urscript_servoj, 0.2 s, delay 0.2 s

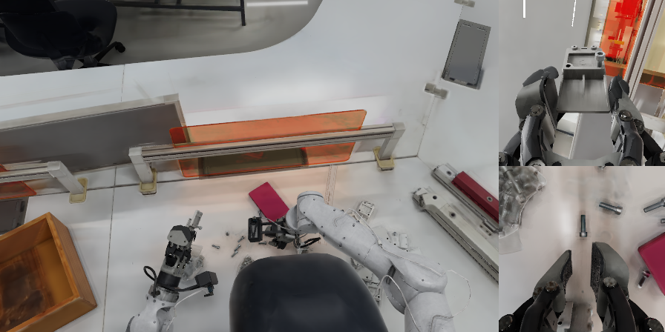R joints -25 -67 11 -62 -42 -41 45, 474 -50 43, 4 43 -90, 100 -10 0, 19. L joints 101 -69 -81 -106 153 22 15, 438 183 279, 86 -43 26, 19 -20 -96, 48. Camera 59 38 1257, 50 -3 -87, -10 -99 -2
servoj([-0.4401, -1.1732, 0.1954, -1.0755, -0.7332, -0.7211, 0.7857]) # right
rq_move(215) # right
servoj([1.7625, -1.1983, -1.4101, -1.8477, 2.6699, 0.3851, 0.2610]) # left
rq_move(152) # left

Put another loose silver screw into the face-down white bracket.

servoj([-0.4396, -1.1996, 0.1887, -1.0343, -0.7521, -0.7288, 0.7701]) # right
rq_move(246) # left
